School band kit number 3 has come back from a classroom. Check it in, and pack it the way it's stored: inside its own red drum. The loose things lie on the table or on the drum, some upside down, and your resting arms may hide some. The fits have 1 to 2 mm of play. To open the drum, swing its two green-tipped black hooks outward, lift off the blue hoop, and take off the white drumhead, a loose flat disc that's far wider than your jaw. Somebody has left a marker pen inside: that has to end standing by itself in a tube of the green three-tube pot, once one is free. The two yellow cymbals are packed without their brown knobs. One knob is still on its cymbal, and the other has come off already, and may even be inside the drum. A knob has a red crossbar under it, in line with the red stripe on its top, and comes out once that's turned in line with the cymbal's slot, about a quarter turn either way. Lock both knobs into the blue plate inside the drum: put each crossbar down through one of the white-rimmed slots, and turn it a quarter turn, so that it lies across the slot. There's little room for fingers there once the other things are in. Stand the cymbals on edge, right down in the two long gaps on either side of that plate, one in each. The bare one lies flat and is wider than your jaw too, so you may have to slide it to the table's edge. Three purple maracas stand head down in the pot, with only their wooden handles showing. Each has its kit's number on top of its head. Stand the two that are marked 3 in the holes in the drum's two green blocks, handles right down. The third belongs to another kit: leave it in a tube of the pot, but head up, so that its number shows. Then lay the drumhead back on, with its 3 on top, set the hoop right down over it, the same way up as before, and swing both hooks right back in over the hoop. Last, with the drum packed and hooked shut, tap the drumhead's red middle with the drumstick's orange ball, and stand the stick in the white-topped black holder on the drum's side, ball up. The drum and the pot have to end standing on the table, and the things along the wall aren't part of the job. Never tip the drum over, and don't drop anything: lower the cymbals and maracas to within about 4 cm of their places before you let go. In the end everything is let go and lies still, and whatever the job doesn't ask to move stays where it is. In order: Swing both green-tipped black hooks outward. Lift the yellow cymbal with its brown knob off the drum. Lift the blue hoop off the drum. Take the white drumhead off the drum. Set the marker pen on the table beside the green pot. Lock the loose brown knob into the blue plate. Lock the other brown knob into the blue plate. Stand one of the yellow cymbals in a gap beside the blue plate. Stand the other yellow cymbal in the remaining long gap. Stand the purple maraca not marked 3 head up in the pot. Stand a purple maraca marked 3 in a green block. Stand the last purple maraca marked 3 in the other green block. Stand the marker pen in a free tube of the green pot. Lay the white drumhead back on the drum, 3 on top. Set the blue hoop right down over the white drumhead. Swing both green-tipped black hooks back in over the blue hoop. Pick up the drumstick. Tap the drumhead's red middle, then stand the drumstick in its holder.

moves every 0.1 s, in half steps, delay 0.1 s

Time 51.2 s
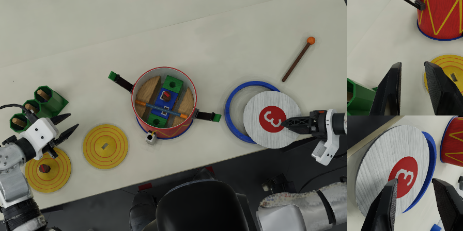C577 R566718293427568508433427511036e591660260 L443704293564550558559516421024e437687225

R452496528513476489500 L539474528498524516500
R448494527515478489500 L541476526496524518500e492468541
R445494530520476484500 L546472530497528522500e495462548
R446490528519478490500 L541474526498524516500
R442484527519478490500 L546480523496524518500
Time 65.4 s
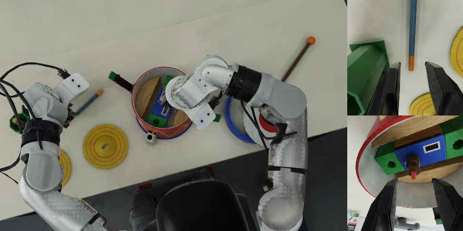C577 R497704308476595522431500428036e549659292 L436722302505600506572500431026e444661257

R490528514
R491530512
R493530511
R496526507
R496524507
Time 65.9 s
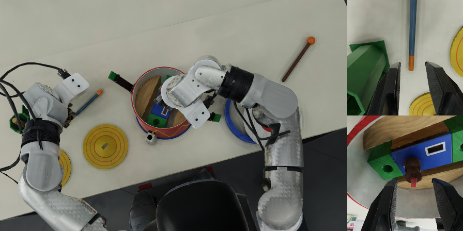C577 R495709310477595522431500428036e546662292 L436722302505600505572500431026e444661257

R497514503
R497508503
hold
hold
R500504500502502500464
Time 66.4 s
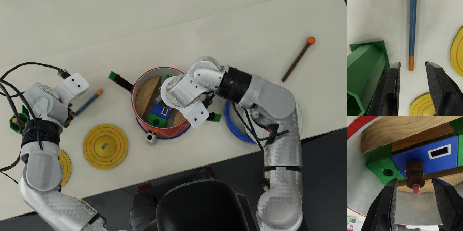C577 R494711310477595522431500428036e546663292 L436722302505600505572500431026e444661257

R500504500502502500464
R500502500502502500478
R500502500500500500482
R500502500500500500483
R500502500500500500483
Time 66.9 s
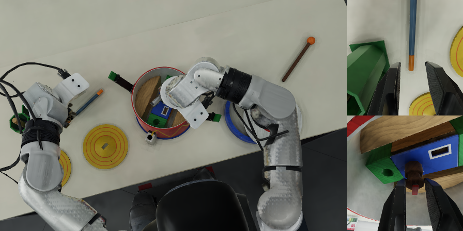C577 R494711310476594523430500429018e546663292 L436722302505600505572500431026e444661257

R500486500
R500472500
R500448498
R501430496
R501426496
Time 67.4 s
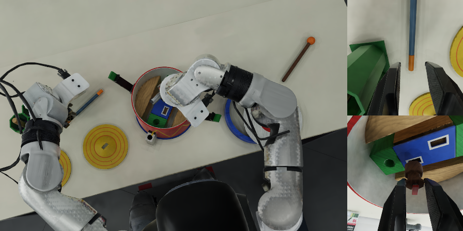C577 R494706311477594525430501428018e546660292 L436722302505600505572500431026e444661257

R501430496
R501458496
R501482496
R501496496
R500496498
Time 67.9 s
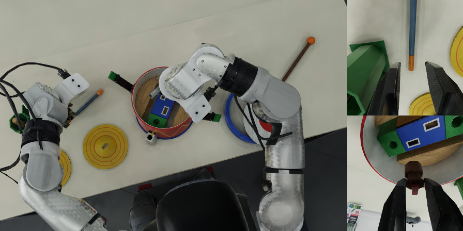C577 R494696311477594524430501428018e545653291 L436722302505600505572500431026e444661257

R500496498
R500496500
R500496500
hold
hold
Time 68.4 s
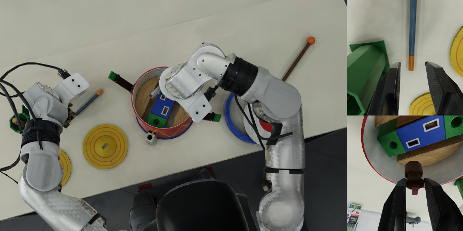C577 R494696311477594523430501429018e545653291 L436722302505600505572500431026e444661257

hold
hold
R498494501496500509490 L511492507504504493511
R498490501493502519490 L521484513508510485511
R495484505489504530490 L534470522516516475506
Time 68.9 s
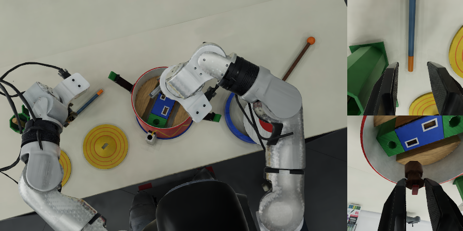C577 R494695310474594522430497429018e546653291 L437721303507600506571499430034e443661257

R494482507487502536490 L537462525519518472500
R488478505486502540490 L543456527524520469500
R490476506488502542490 L547452528526520467500
R490476506488502542490 L545448525529520466500
R488474505487502544490 L550448524529520466500
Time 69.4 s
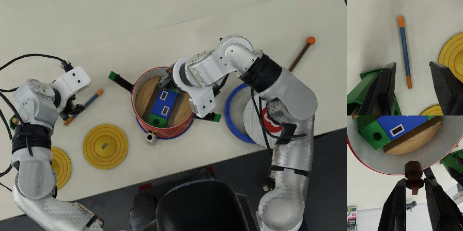C577 R493691312450586513432470433018e553657291 L444713307528594518561497421037e441660254

R488472505485502544490 L548448522529520466500
R490472506485502544490 L549444520529520466500
R490470506487504544490 L547442519531520466500
R492472506487504544490 L545438517530518468500
R492470508487504544490 L545436517532518469500
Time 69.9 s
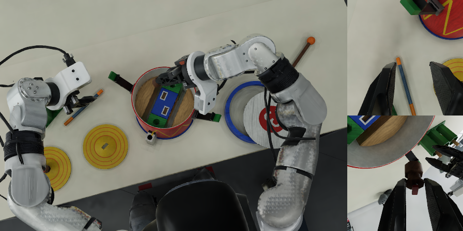C577 R491686312425567504444442441018e559664290 L453702311552580530548502412037e440660251

R490468506487504544490 L546436515533518467500
R492468508487504544490 L549436512533518467500
R493468511487506544490 L547432511533518467500
R492468508487504544490 L549428510534518469500
R492470508485504544490 L551428508535518467500
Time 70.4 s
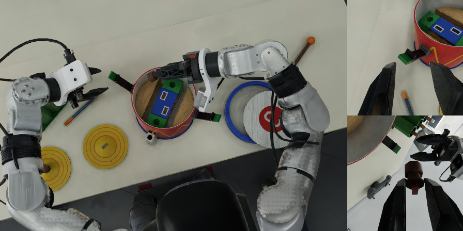C577 R489681314408540501465420451018e563671288 L462690314571560537537512408037e439661250

R492470506485504544490 L552428504535518467500
R496470507486504542490 L550430504534518469500
R497478505493504529490 L536448503524512477500
R497480503494502525490e493528494 L533456502521510480500
R497484503494502523490e493528494 L531460499519508482500
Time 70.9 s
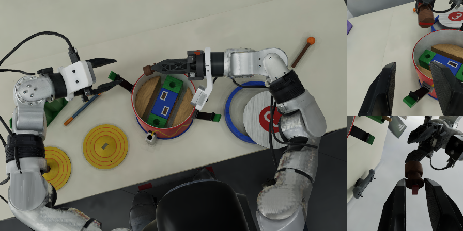C577 R488676315401513501487409461018e564677286 L471679314585538538529525408037e439663251

R498484501494502523490 L532460497519510482500
R501486502496502518490 L527464498516508483500
R500488502496502516490 L523470499513506487500
R499490498497500514490 L519474498511504488500
R500494500497502512490 L517476498509504490500e500514500
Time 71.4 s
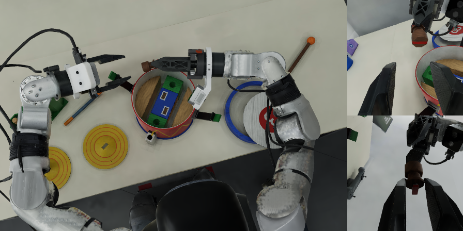C577 R487673316400500502500406466018e563681285 L476673314589527536527533409037e439664251

R500496500498502510490 L515476497509504490500e501514502
R498494500498500510490 L515478497509504490500
R497494497498500510490 L515478497508504492500
R499496498498500508490 L511484498506504493500
L506488499505502495500
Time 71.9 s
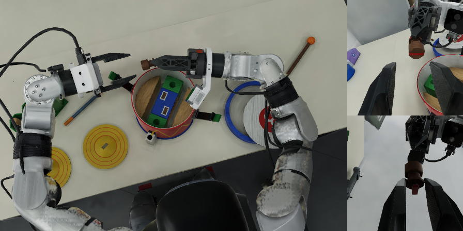C577 R487672316400493503506405468018e562683285 L479671314591522535526535410037e439666251

R499498496 L502490499503502495500
R499500496 L500490498
R499500496 L500490498
R499500496 L500492498
L500494498
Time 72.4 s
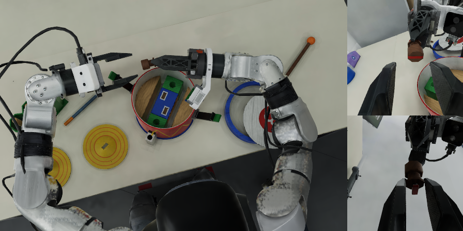C577 R487671316400492503507405469018e562683284 L479670314592520534525536410037e440666252

L500496500
hold
hold
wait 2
L508502500
L518506502
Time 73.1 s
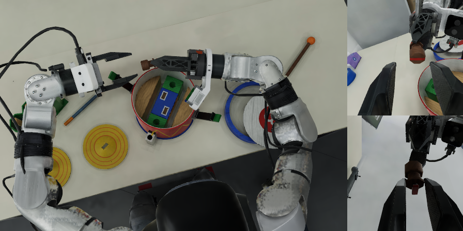C577 R487671316400491503507405468018e562683284 L479669314592519534526536411037e440666252

L524508504500500502500
L522510503
L520512503
L518508504
L518508504
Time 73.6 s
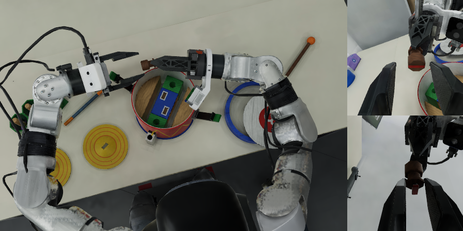C577 R487671316400491503507405468018e562683284 L483670314592518535526536411037e440666252

L517508506
L517508506
L512506503
L506504501
L502504500
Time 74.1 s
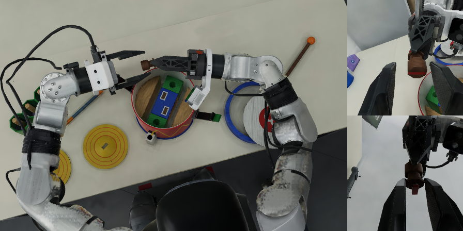C577 R487671316400491503507405468018e562683284 L486671315592518534526536411037e441666253

hold
L500504500499500504463
L502504500499502504463
L502502500498500501477
L500502500498500501481
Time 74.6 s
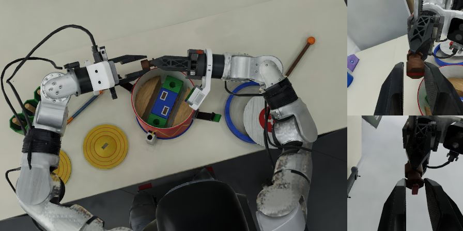C577 R487671316400491503508405468018e562683284 L486671315592519534526536410019e441666253

L500502500500500502481
L500502500500500502481
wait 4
R500500500500500500514
R500500500500500500514
R500498500500500500512
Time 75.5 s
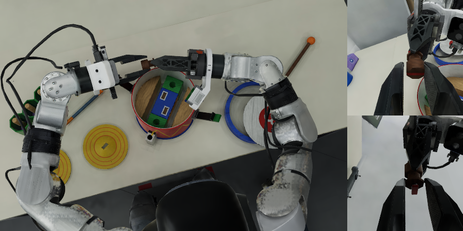C577 R487672316400491503507405468024e562683284 L486671315592520534525536410019e441666253

hold
hold
hold
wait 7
R520502501 L498500500
R539504501
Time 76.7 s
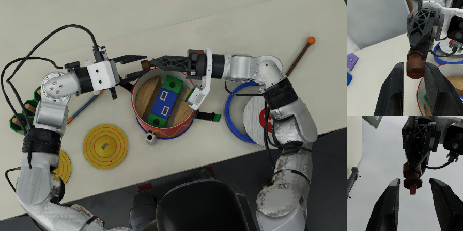C577 R487671316400492503507405468031e563683284 L486671315592520534525536410019e441666253

R562506507499504504500 L495502497501502506490
R573508513498506508500 L490506491499502514490
R558508514498506508500 L490508491499502514490
R559516518497510505500 L486514490497504522490
R567522522493514504500 L487518487496506526490
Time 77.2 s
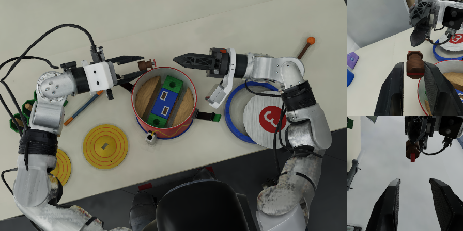C577 R499672318401487507510406468031e569682281 L485670314591524533522538410019e440664253

R574522528491516502500 L480518487497504530490
R573526522490514500500 L478522489494504532490
R577534514487512495500 L480524489494506534490
R578538510485512492500 L480524491494504534490
R576540500484510488500 L477524492494502534490
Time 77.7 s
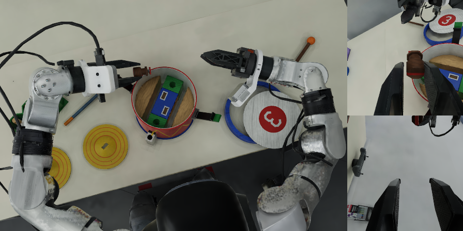C577 R515676322402488517508404474031e576681277 L482672311586543528509541409019e440660252

R576544492483510484500 L477524494494502534490
R576544485484508482500 L479524495494502534490
R573540478484506482500 L478526497494502535490
R573542472482506479500 L482528498494502535490
R569542469482506479500 L482526500494502534490
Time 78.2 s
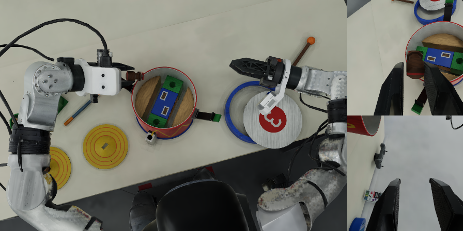C577 R530684320403501524495401484031e583677271 L479674310574562525497540408019e441656253

R566536466484504480500 L483530502493502537490
R563534462486502480500e526460467 L483532504494502544490
R543526473491502486500e520464478 L484536506492502550490
R522520485494502490500 L484538506492500551490
R507516498 L488540507490500551490
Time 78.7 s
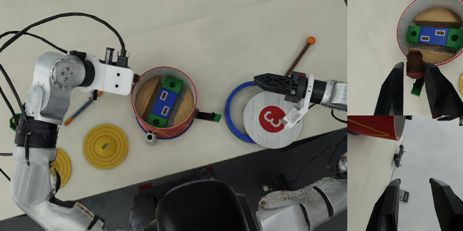C577 R542689313404515525483402492031e589671265 L478679310555581520482535408019e444652256

R509510498 L490542508490500549490
R508508500 L498544508490500549490
R508508500 L500544508492500551490
R508506500 L508546508492500551490
R506506499 L515550508492500551490
